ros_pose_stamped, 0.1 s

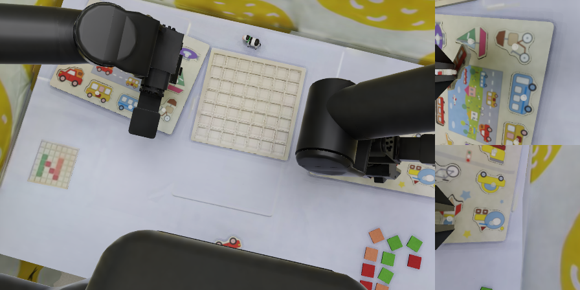R 314 -298 78, 8 -62 -78, -99 -13 0, 16. L 386 211 87, 25 24 -94, -6 97 24, 7. Camera 149 20 821, 15 4 -99, 26 -97 0
right_pose: {position: {x: 0.3141, y: -0.2980, z: 0.0783}, orientation: {x: 0.709, y: -0.621, z: 0.249, w: 0.222}}
right_gripper: {position: 0.0159}
left_pose: {position: {x: 0.3858, y: 0.2111, z: 0.0872}, orientation: {x: -0.016, y: 0.984, z: 0.122, w: 0.129}}
left_gripper: {position: 0.0068}

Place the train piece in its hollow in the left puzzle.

right_pose: {position: {x: 0.3139, y: -0.2977, z: 0.0781}, orientation: {x: 0.709, y: -0.622, z: 0.249, w: 0.222}}
right_gripper: {position: 0.0172}
left_pose: {position: {x: 0.4187, y: 0.2484, z: 0.0794}, orientation: {x: -0.145, y: 0.958, z: 0.161, w: 0.187}}
left_gripper: {position: 0.0000}
